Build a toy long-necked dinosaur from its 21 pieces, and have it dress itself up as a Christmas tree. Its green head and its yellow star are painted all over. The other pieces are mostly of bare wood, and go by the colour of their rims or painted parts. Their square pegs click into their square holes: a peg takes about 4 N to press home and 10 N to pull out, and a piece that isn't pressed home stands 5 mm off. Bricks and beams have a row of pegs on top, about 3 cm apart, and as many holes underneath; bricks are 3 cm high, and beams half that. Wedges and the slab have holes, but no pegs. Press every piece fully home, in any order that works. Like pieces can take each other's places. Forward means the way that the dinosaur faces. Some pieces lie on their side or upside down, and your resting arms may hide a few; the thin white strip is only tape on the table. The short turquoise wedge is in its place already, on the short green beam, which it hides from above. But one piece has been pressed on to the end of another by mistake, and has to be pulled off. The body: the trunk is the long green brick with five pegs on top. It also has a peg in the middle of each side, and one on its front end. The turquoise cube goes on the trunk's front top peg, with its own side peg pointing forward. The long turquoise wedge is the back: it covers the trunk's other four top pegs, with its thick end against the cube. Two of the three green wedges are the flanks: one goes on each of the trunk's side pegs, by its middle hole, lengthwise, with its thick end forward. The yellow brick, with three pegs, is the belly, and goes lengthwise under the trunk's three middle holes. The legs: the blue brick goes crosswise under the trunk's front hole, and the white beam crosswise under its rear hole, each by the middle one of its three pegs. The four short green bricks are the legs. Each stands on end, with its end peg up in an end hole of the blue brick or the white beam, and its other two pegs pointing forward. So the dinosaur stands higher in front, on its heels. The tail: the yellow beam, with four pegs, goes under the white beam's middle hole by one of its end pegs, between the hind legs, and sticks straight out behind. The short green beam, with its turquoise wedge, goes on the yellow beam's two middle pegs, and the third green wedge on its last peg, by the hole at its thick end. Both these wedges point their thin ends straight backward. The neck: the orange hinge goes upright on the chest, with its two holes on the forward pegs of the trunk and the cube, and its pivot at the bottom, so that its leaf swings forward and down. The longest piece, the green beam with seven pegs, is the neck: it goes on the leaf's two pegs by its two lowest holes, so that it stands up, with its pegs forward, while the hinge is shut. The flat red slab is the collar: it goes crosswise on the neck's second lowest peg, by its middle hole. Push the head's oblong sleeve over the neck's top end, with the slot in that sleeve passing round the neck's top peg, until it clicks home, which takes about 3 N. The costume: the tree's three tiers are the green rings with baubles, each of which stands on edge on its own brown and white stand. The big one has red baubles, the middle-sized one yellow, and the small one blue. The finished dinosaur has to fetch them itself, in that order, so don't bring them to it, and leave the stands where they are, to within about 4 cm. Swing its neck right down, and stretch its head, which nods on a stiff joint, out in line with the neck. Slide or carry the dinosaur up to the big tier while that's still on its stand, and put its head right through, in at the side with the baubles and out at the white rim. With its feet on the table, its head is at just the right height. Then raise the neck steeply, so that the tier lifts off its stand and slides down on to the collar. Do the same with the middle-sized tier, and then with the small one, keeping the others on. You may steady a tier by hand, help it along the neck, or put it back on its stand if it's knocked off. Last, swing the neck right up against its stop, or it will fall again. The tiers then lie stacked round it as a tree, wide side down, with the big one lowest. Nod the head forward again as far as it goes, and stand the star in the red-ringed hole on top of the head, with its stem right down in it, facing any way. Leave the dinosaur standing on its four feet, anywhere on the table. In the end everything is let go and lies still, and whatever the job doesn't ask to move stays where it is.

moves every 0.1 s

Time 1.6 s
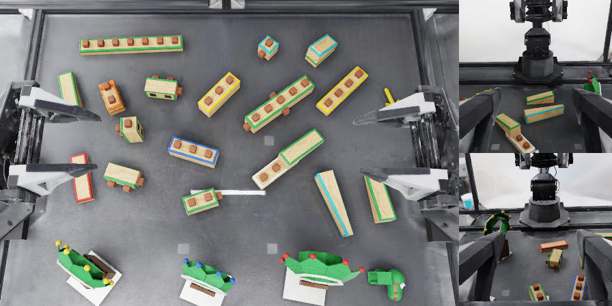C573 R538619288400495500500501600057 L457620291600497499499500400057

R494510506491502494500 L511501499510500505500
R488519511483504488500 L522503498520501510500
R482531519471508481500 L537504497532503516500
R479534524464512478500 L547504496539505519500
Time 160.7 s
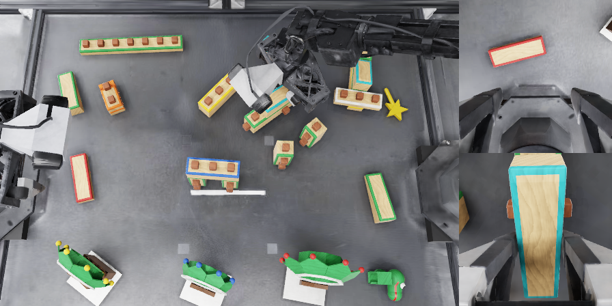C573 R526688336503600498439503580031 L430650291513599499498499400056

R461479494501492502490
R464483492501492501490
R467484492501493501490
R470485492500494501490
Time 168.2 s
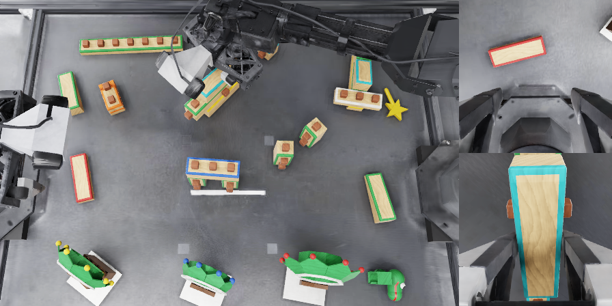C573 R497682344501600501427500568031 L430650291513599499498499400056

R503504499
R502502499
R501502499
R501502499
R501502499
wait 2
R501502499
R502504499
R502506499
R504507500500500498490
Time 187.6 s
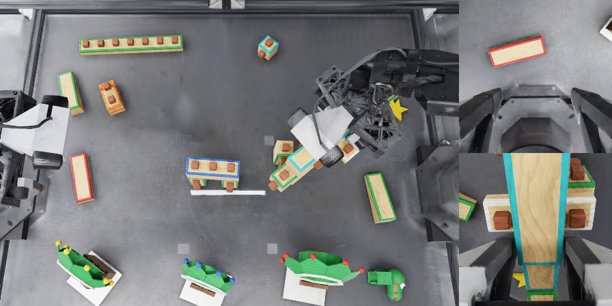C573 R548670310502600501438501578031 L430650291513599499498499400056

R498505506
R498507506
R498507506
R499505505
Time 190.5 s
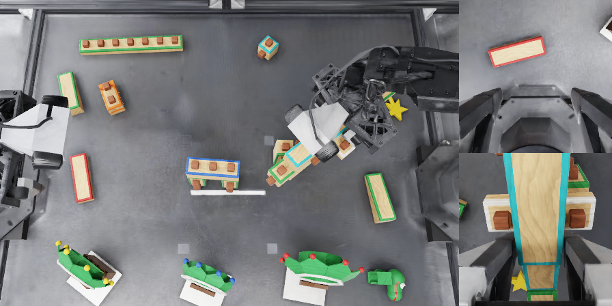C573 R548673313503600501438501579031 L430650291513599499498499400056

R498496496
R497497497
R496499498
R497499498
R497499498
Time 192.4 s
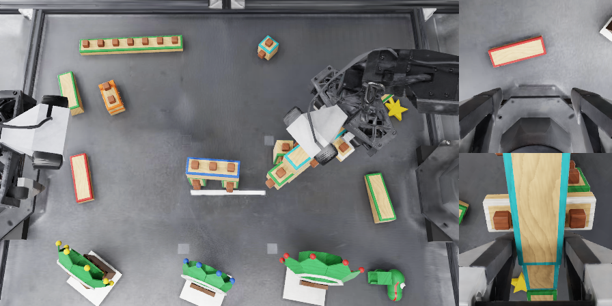C573 R547673312502600501438501578031 L430650291513599499498499400056

R500503502
R500503501
R501504501
R501505501
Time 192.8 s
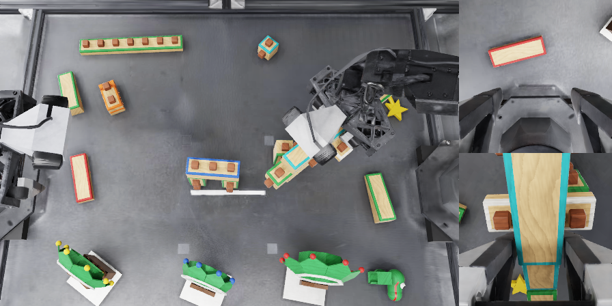C573 R546673312502600501438500578031 L430650291513599499498499400056

R502505501
R502504501
R503503501
R503503501
R503503501
R502503500
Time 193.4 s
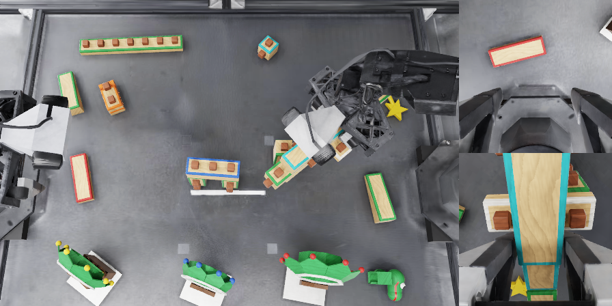C573 R546674312502600501438501578031 L430650291513599499498499400056

R502502500
hold
R502501501
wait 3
R502503500
R502506499
R503508499499500499490
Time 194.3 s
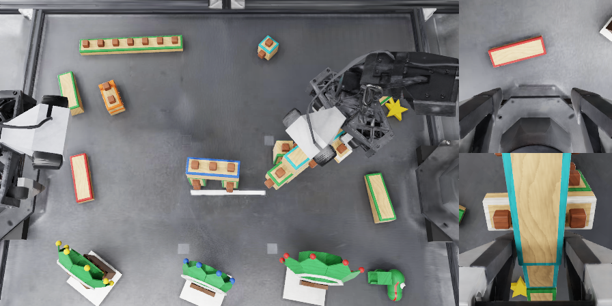C573 R547675312502600501438501578031 L430650291513599499498499400056

R503509498
R502508498
R501507499498500500490
R502507499496499502490
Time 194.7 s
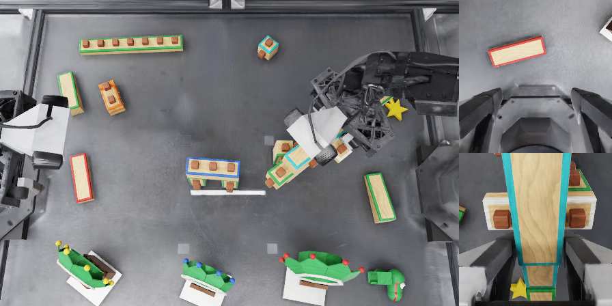C573 R547675312500600500438500578031 L430650291513599499498499400056

R501506499496500499490
R500504499497500494490
R500505498501500493490
R501507497505500495490
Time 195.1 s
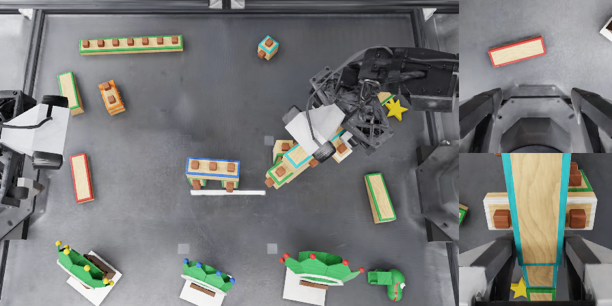C573 R547675312503600499438503579031 L430650291513599499498499400056

R502508497505500500490
R502508497503499504490
R502507498499499502490
R501505499495499500490
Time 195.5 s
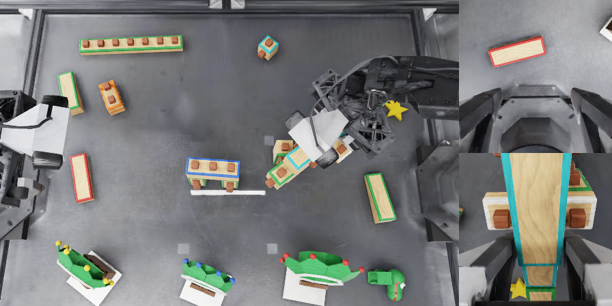C573 R547676312500600502438498578031 L430650291513599499498499400056

R500505499496499498490
R500506498498500497490
R500506497499500497490
R501506497500500497490
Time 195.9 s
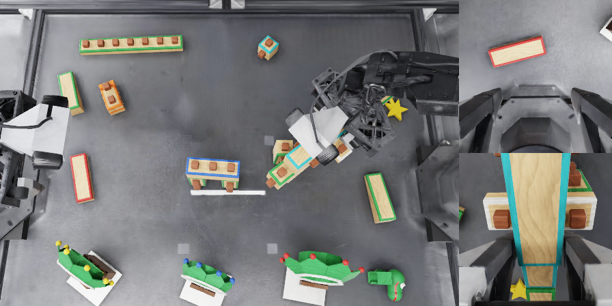C573 R547676312500600500438500578031 L430650291513599499498499400056

R501506498
R501506498
R501506498
R500505498
R500506498
R500505498
R501506498
R501506498
R501505498
R501506498
R500494499500500499490
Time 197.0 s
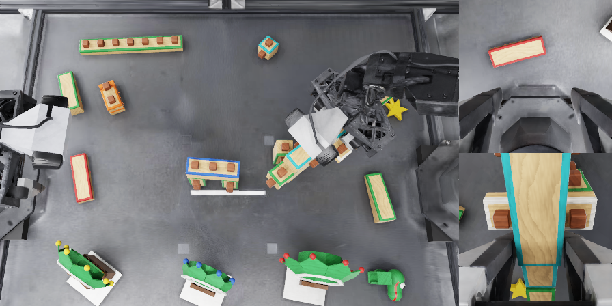C573 R547676312501600501438500578031 L430650291513599499498499400056

R500482501
R501465500
R500450500
R503435499501500503490
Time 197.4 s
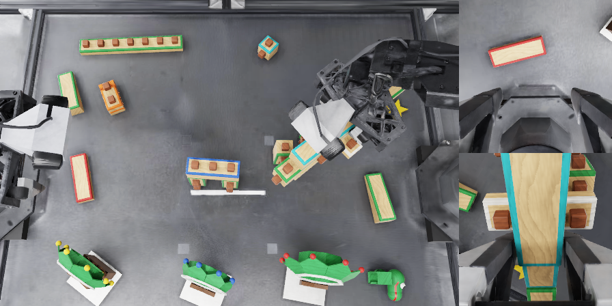C573 R549666312505600500438503578031 L430650291513599499498499400056

R507428496501499503490
R512427494501498504490
R516429492501497503490
R510438492501490503490
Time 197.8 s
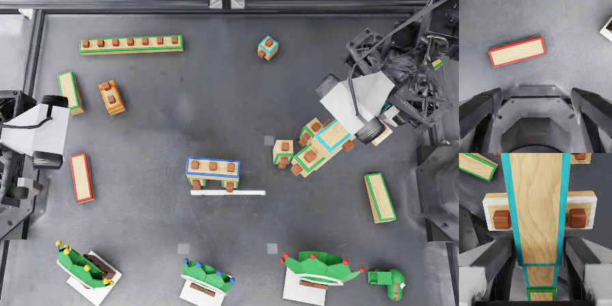C573 R554644311504600500436502577031 L430650291513599499498499400056

R502447493501482502490
R488460495502475502490
R478469497502471501490
R460484501502469500490
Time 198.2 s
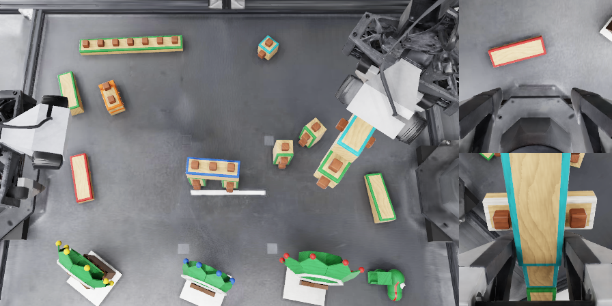C573 R551632310504600503416502555031 L430650291513599499498499400056

R448494505502468500490
R440508507502470500490
R436518508502473500490
R445528506501480501490
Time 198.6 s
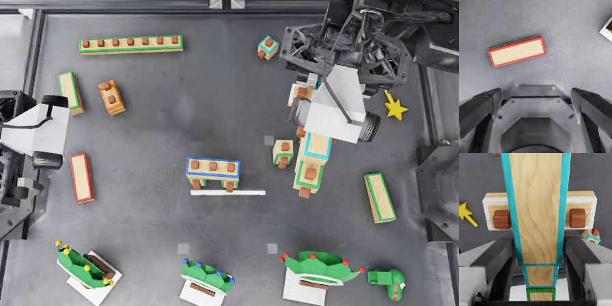C573 R532637314505600505403504523031 L430650291513599499498499400056

R454533505501487501490
R465542503501493502490
R471549502501496502490
R479551500500498502490
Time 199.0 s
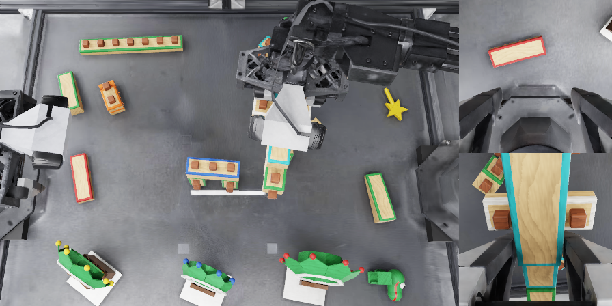C573 R521654317504600506401503515031 L430650291513599499498499400056

R484550498
R489537498
R492527497
R495512497
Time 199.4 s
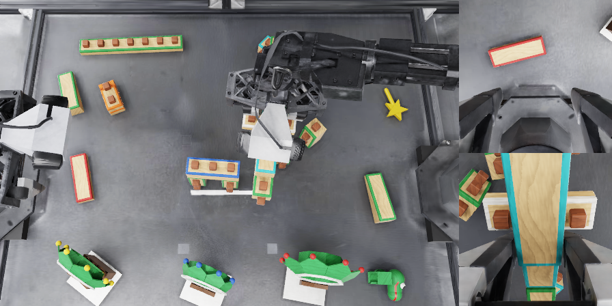C573 R518668318504600506401503514031 L430650291513599499498499400056

R497503497
R498497497
R498496497
R498496497
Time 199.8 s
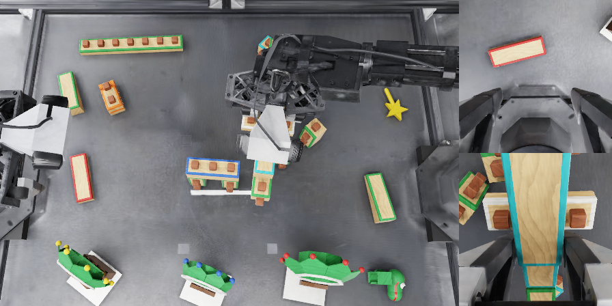C573 R517669318504600506401503514031 L430650291513599499498499400056

R498496497
R499496498
R499496499
R499497499
R499498500
R499496500
R499496501
R499497500
R499498500
R499498500
hold
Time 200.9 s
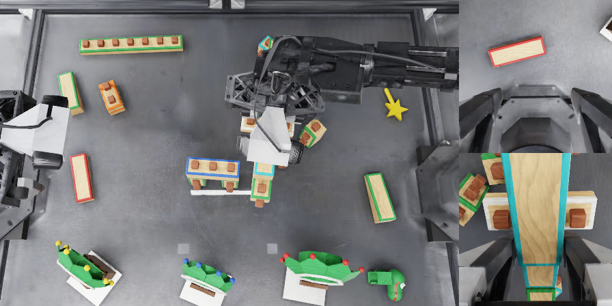C573 R517668317503600506401502514031 L430650291513599499498499400056

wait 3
R500501492500496501490
R500503485499493501490
R501504481499491501490
R503507485499494499490
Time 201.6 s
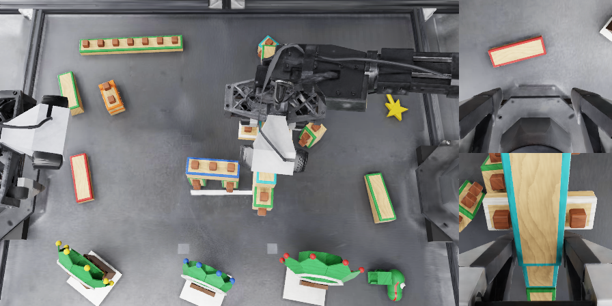C573 R516668313500600506400500508031 L430650291513599499498499400056

R504508490499495499490
R505510493499496499490
R504511493499496499490
R504509494499497499490
